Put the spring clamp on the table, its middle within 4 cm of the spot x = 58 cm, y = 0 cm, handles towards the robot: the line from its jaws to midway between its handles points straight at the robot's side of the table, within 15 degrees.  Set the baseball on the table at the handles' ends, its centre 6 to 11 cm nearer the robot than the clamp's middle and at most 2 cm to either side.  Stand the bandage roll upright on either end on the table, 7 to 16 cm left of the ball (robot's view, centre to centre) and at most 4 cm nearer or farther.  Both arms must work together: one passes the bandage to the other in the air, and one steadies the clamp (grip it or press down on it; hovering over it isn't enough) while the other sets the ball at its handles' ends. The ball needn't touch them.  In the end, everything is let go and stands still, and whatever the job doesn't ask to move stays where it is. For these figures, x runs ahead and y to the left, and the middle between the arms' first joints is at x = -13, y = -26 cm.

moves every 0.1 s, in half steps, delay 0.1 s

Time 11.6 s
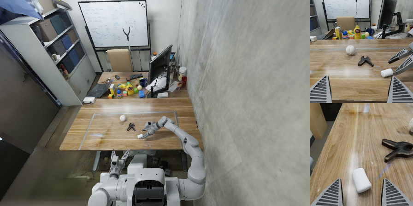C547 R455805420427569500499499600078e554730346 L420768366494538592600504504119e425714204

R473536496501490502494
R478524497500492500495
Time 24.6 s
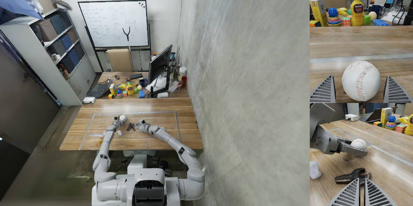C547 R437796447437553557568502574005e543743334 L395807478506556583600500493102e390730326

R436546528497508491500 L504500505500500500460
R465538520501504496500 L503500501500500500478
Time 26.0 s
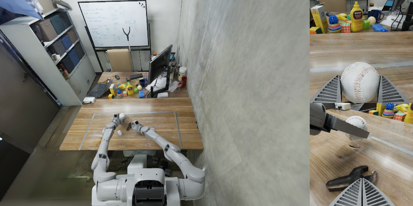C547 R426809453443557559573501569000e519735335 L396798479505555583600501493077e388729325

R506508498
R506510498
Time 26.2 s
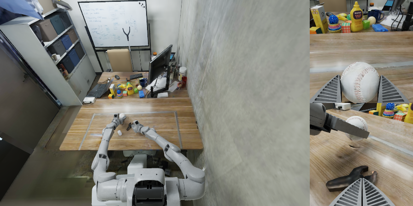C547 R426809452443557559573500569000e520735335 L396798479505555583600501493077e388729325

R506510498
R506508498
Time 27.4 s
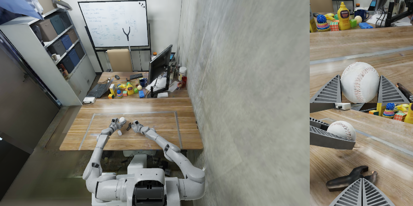C547 R426809452444557559572500569000e519735335 L401797461520555581597499476077e378730308

R506508498 L566518387499534503490
R506508498 L584522398498534501490
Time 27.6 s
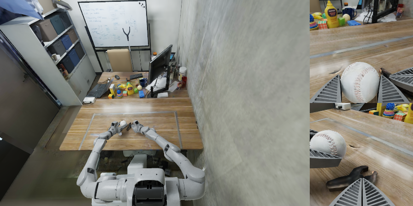C547 R426809452444557559572500569000e519735335 L406798449529555578594500465077e374728300

R506508498 L594520409498534501490
R506508498 L585522432500528500490e499508473
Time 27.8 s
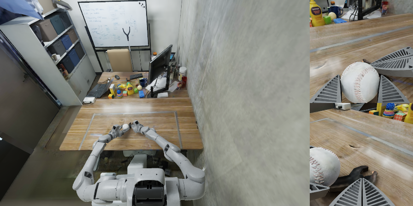C547 R426809452444557559572500569000e519735335 L414800440538556574589500455077e372727295

R506508498 L570526451500522500490e506516485
R506508498 L542528473500512500490
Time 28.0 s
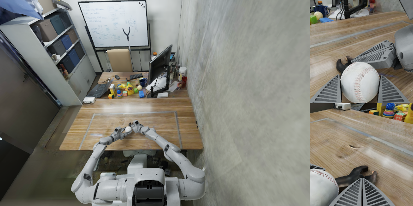C547 R426809452444557559572500569000e519735335 L422802434544556570585500447077e372727293

R506508498 L521528489
R505508496 L515524493
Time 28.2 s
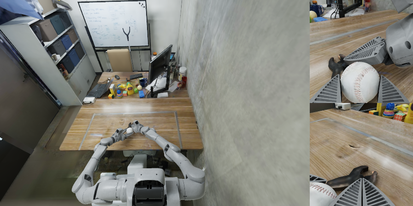C547 R426809453444557559572500569000e519735335 L425804432546556569583500444077e373728293

R505508496 L509516495
R505508496 L504506499
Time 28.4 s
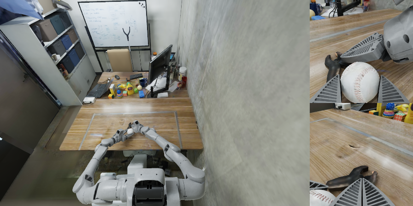C547 R426809453444557559572500569000e519735335 L426806431547556569583499444077e373729293

R505508496 L504504499
R503508497 L504504499500502500520
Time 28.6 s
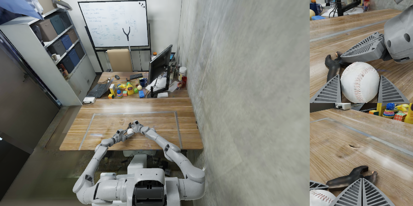C547 R426809452444558559572500569000e520735335 L426806431547556569583499444077e373729293

R503508497 L504504499500502500520
R504508499 L504502499502502499516
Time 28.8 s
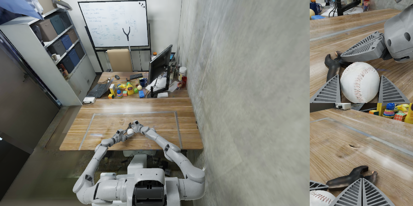C547 R426809452444558559572500569000e520735335 L426807431547556569583499444085e373729293

R504508499 L503502497
R506508498 L501504497
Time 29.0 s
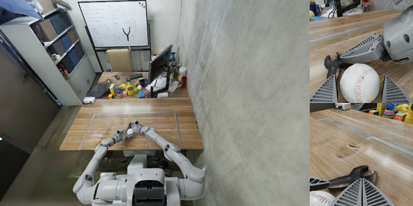C547 R426809453444558559572500569000e520735335 L426806431547555569583499444094e373730293

R506508498
R505506496
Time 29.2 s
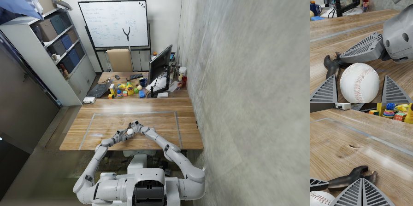C547 R426809453444557559572500569000e519735335 L426807431547555569583499443094e373730293

R505506496 L498494494
R503508497 L495488491
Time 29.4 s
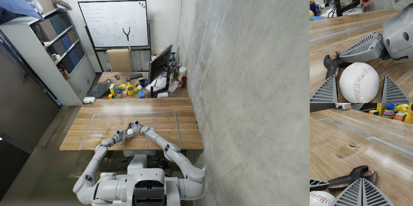C547 R426809452444558559572500569000e520735335 L426807431548555569582499443094e373730293

R504508499 L485472482
R504506499 L480460471
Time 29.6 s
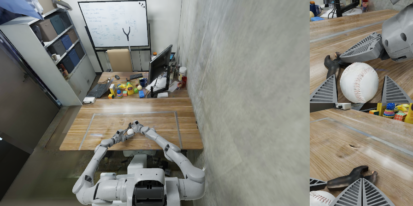C547 R426809452444558559572500569000e520735335 L425805430548555569582500443094e373729291

R506506498 L473452458
R504506499 L470448449
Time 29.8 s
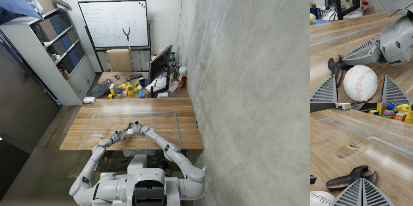C547 R426809452444558559572500569000e520735335 L423799428548554569582500443094e370726288

R504506499 L468442443
R504506499 L468440437
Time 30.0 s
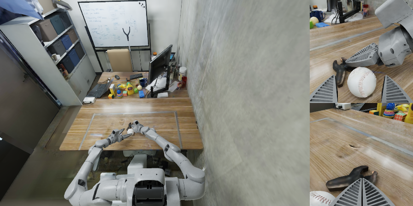C547 R426809452444558559572500569000e520735335 L419792424547554570583500444094e368721283

R506506498 L478456446
R506506498 L489476455494502502500
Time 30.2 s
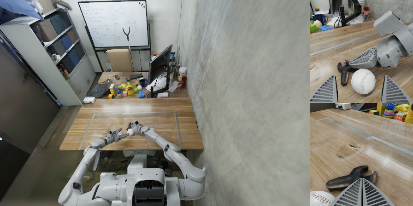C547 R426809452444558559572500569000e519735335 L416785419547554570583501444094e366716277

R504506499 L498492475
R504506499 L503500489
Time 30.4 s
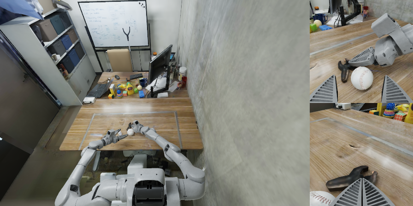C547 R426809452444558559572500569000e520735335 L414783416547555569583501444094e365714275

R504506499 L504502494
R504506499 L505500496
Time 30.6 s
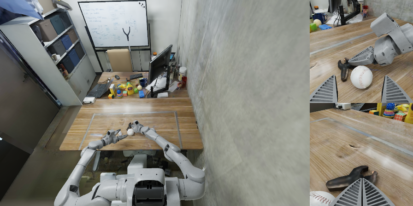C547 R426809452444558559572500569000e519735335 L414783415547555569582501443094e365713274

R504506499 L504500499
R506506498
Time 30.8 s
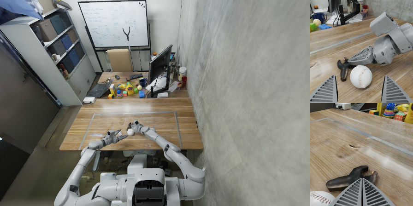C547 R426809452444558559572500569000e519735335 L414783415547555569582501443094e365713274

R506506498
R504506499
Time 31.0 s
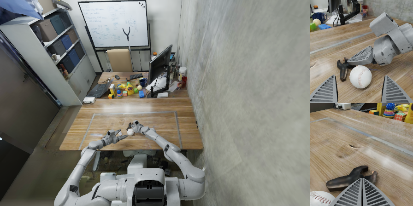C547 R426809452444558559572500569000e519735335 L415783415547555569582500443094e365713274

R504506499
R504500499
R504494499
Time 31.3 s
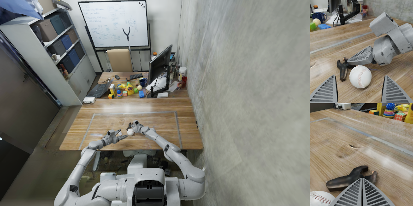C547 R426809452444558559572500569000e520735335 L415783415547556569582500443094e365713274

R506478498499500498514
R506460500500500500505
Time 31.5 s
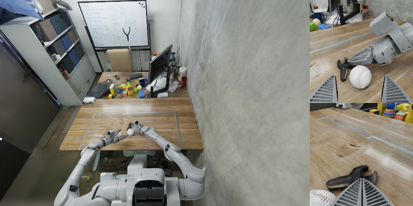C547 R426809452444559559572499569001e521735336 L415783415547556569582500443094e365713274

R523442492500500500514
R543438484500502500509
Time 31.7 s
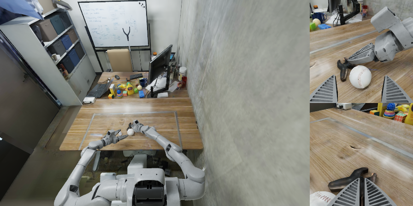C547 R427804451444559558572499570006e524736336 L415783415547555569582500443094e365713274

R566438471500502500531
R580442463500500500525
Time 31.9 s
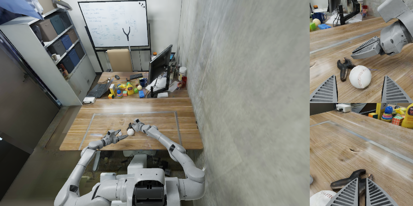C547 R431798449444559559572499569018e531739336 L415783415547555569582500443094e365713274

R579450465500500500531
R570458470502500499520
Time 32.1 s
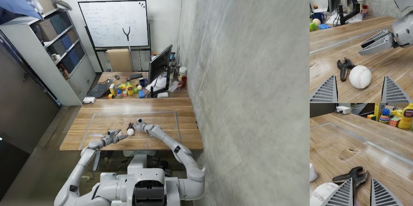C547 R439792445444559558572500569039e540742335 L415783415547555569582500443094e365713274

R547472478502500499516
R531480485500500500508
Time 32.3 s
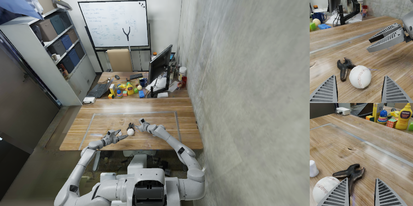C547 R445789442444559558572499569053e546744334 L415783415547555569582500443094e365713274

R515488495500502500505
R507492502
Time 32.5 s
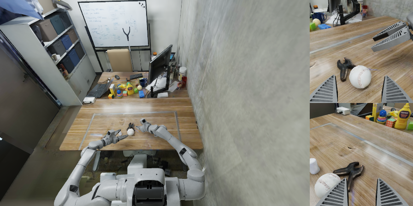C547 R447788441445559558572499569058e548745333 L415783415547555569582500443094e365713274

R500494500
R498492501
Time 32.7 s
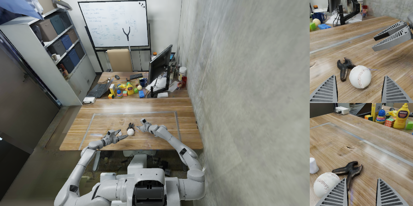C547 R448788441445560559572499569058e548745333 L415783415547555569582500443094e365713274

R499492503
R499496503
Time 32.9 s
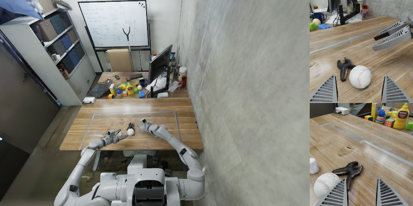C547 R448787441445559559572499569059e548745333 L415783415547555569582500443094e365713274

R498496501
hold
hold
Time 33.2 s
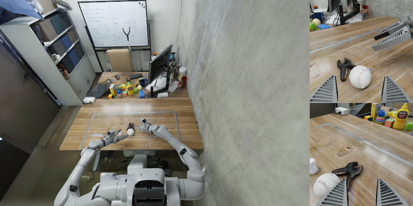C547 R448787441445559559573499569059e548745333 L415783415547555569582500443094e365713274

hold
hold
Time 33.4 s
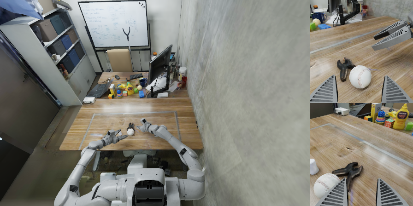C547 R448787441445559559573499569059e548745333 L415783415547555569582500443094e365713274

hold
hold
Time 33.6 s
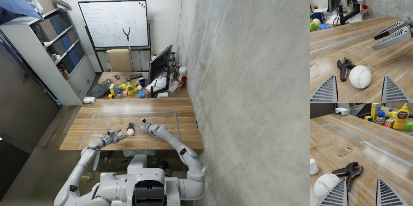C547 R448787441445559559573499569059e548745333 L415783415547555569582500443094e365713274

hold
hold
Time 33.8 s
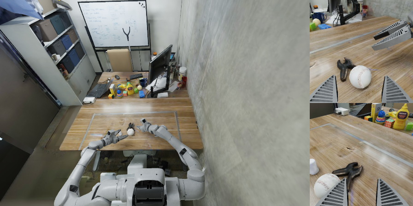C547 R448787441445559559573499569059e548745333 L415783415547555569582500443094e365713274

hold
hold
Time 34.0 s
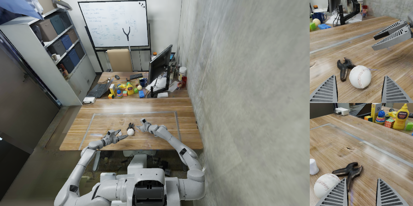C547 R448787441445559559573499569059e548745333 L415783415547555569582500443094e365713274

hold
hold
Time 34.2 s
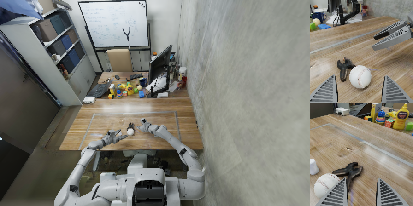C547 R448787441445559559573499569059e548745333 L415783415547555569582500443094e365713274

hold
hold
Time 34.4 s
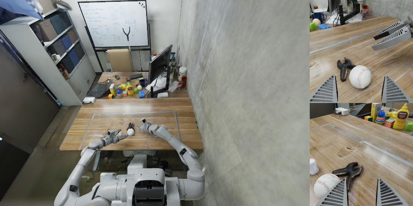C547 R448787441445559559573499569059e548745333 L415783415547555569582500443094e365713274

done
